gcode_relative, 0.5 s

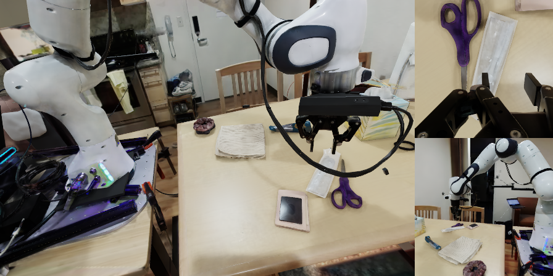R 630 -209 106, 2 -2 -100, -82 57 -3, 47. Camera 304 -603 471, 6 84 -53, 97 -17 -17

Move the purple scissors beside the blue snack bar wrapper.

G91 G1 X15.3 Y-22.2 Z-26.4 A0.0 B0.1 C0.3 S46.8
